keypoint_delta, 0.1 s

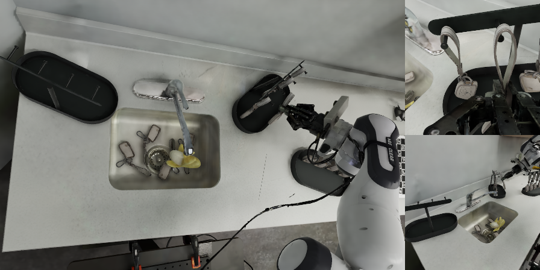R 578 719 249, -58 60 55, 75 13 64, 10. Camera 1018, 35 92 17, 93 -36 0

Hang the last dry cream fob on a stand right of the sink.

R498501503507501506492498494
